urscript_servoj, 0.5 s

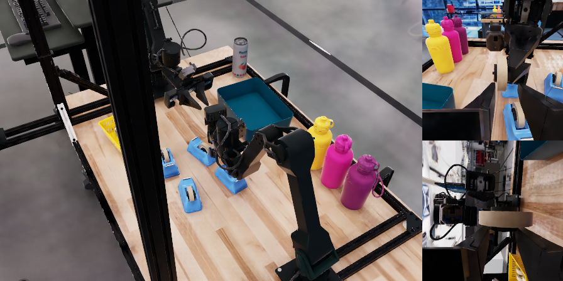R joints 5 117 50 61 16 89, 8 66 152, 21 97 -10, 3 -11 -99, 25. L joints -4 67 11 44 -13 -2, 15 122 162, 15 -96 -22, -99 -15 0, 24. Camera -449 -754 981, 35 62 -70, 87 -49 0
servoj([0.0904, 2.0334, 0.8664, 1.0587, 0.2849, 1.5548]) # right
rq_move(175) # right
servoj([-0.0652, 1.1749, 0.1959, 0.7663, -0.2187, -0.0307]) # left
rq_move(177) # left

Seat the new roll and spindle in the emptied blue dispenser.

servoj([0.0896, 2.0323, 0.8664, 1.0596, 0.2842, 1.5548]) # right
rq_move(211) # right
servoj([0.0097, 1.2882, 0.2404, 0.8301, -0.1007, -0.0230]) # left
rq_move(178) # left
